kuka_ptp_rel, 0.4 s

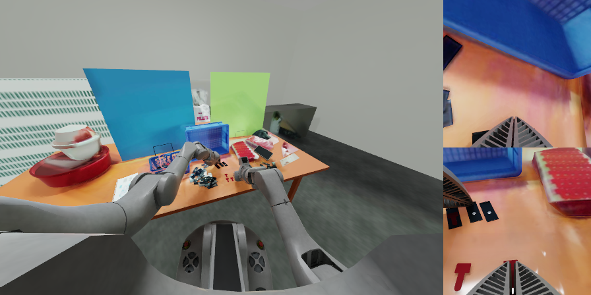R joints -79 1 -13 -109 3 -63 -4, 398 -81 25, 77 16 -62, 20 -98 0, 3. L joints 42 -5 2 -46 -59 39 28, 537 37 15, 64 -32 -70, 32 -71 62, 0. Base. Camera -238 23 588, 87 -1 -50, 0 -100 1

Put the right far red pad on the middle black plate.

R: PTP_REL {A1 1.31, A2 0.39, A3 0.00, A4 -0.46, A5 0.02, A6 -1.68, A7 -0.10}
R: GRIP(1.4)
